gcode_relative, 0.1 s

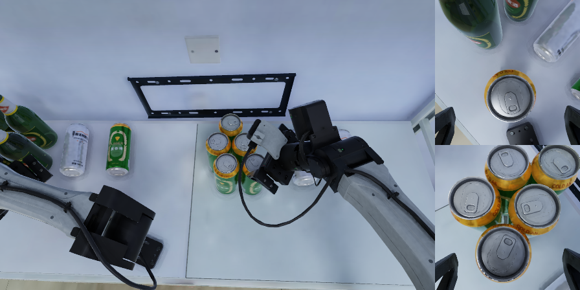R 284 34 188, 11 61 -78, 99 -14 3, 98. L 12 514 205, 13 38 -91, 94 -33 0, 98. Camera -1 3 787, 42 21 -88, 37 -93 -5

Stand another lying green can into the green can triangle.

T1 G91 G1 X8.1 Y-6.5 Z5.2 A-1.3 B1.4 C-3.2 S98.0
T2 G91 G1 X0.0 Y0.0 Z0.0 A0.0 B0.0 C0.0 S98.2
